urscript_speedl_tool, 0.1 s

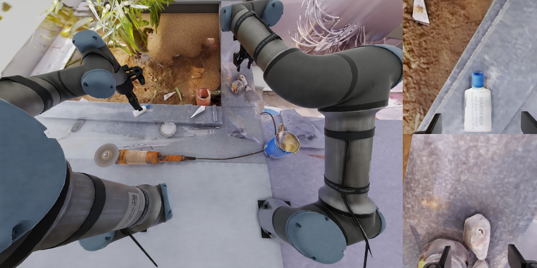R 240 573 649, 7 97 -24, 95 1 32, 66. L -334 551 392, 0 100 0, 51 0 -86, 87. Camera 648, -2 93 37, 100 2 0

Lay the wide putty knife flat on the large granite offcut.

speedl(in_tool([-0.003, 0.000, -0.004, 0.00, 0.00, 0.00]), a=5) # right
rq_move(62) # right
speedl(in_tool([0.000, 0.000, 0.000, 0.00, 0.00, 0.00]), a=5) # left
rq_move(1) # left
